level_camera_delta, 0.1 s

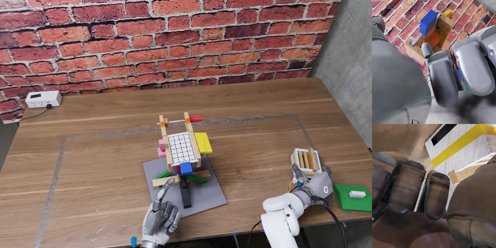R 442 823 475, 10 71 70, -99 0 14, 91, tips -72 -115 230, -71 -222 230, -26 -147 133, -5 -150 127, 11 -158 120. L -44 650 322, 57 -72 41, 28 63 72, 58, tips -80 135 218, -79 204 218, -34 149 119, -14 153 120, 4 157 115. Camera 873, 0 76 65, 100 0 0

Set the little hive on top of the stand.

R501506505500500501502t500500500i500501500m500500500r500500500l500500500 L500500500500500500502t500501500i500500500m500500500l500500500
